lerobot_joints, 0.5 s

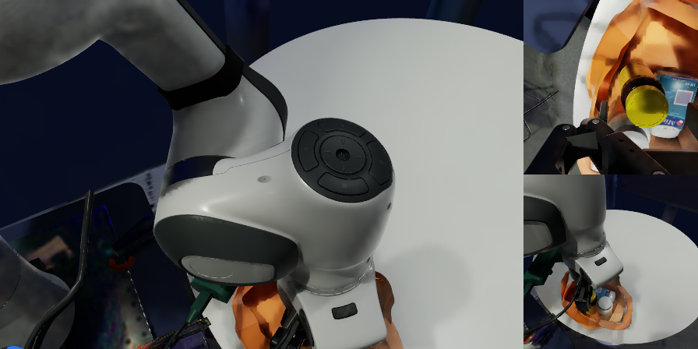R joints -21 -1 -9 -157 0 154 27, 342 -200 115, -1 0 -100, 83 56 -1, 74. Camera 210 -348 727, 24 50 -83, 90 -44 0
{"j1.pos": -21.4, "j2.pos": -1.4, "j3.pos": -8.6, "j4.pos": -156.9, "j5.pos": -0.2, "j6.pos": 154.0, "j7.pos": 26.7, "grip.pos": 83}

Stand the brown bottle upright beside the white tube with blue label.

{"j1.pos": -21.0, "j2.pos": 6.0, "j3.pos": -8.2, "j4.pos": -156.6, "j5.pos": 3.6, "j6.pos": 161.3, "j7.pos": 24.0, "grip.pos": 79}
